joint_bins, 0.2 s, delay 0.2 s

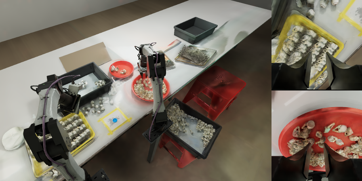R joints -30 127 110 -67 -1 0, 366 -459 64, 10 -3 -99, -50 -87 -3, 28. L joints -19 105 98 -68 17 36, 346 103 153, 14 -35 -93, -85 -53 7, 31. Camera -211 120 837, 50 -42 -76, -65 -76 0

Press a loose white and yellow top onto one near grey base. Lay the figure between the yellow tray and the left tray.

128 128 128 128 128 128 79 121 144 144 122 129 140 89
